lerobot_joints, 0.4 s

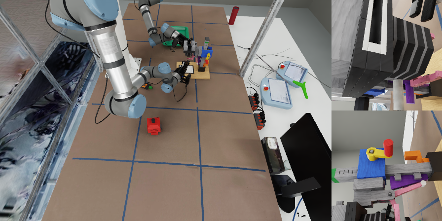R joints 28 -63 89 -168 279 -69, 523 -65 148, 48 88 0, -3 2 -100, 18. L joints -24 -124 -74 -170 -56 43, 580 79 159, 83 -46 -32, -37 -2 -93, 0. Camera 410 -1103 1005, -3 57 -82, 100 6 1
{"right_j1.pos": 27.9, "right_j2.pos": -63.5, "right_j3.pos": 89.5, "right_j4.pos": -168.2, "right_j5.pos": 279.0, "right_j6.pos": -69.0, "right_grip.pos": 20, "left_j1.pos": -24.1, "left_j2.pos": -123.8, "left_j3.pos": -73.6, "left_j4.pos": -170.4, "left_j5.pos": -56.2, "left_j6.pos": 42.9, "left_grip.pos": 0}

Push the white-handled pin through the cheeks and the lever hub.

{"right_j1.pos": 27.9, "right_j2.pos": -63.5, "right_j3.pos": 89.5, "right_j4.pos": -168.2, "right_j5.pos": 279.0, "right_j6.pos": -69.0, "right_grip.pos": 21, "left_j1.pos": -23.9, "left_j2.pos": -124.1, "left_j3.pos": -73.5, "left_j4.pos": -170.1, "left_j5.pos": -56.0, "left_j6.pos": 42.9, "left_grip.pos": 0}
